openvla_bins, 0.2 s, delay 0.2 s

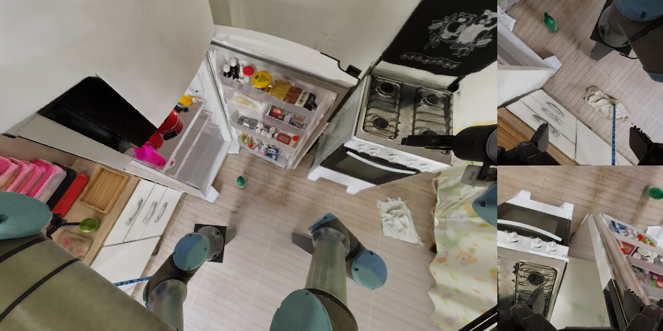R 493 -66 465, 8 -15 99, -99 -10 6, 87. L -477 212 442, 4 31 95, 32 90 -31, 88. Camera 850, -4 -32 -95

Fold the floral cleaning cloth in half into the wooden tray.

128 128 128 128 128 128 253 93 146 146 127 113 85 255
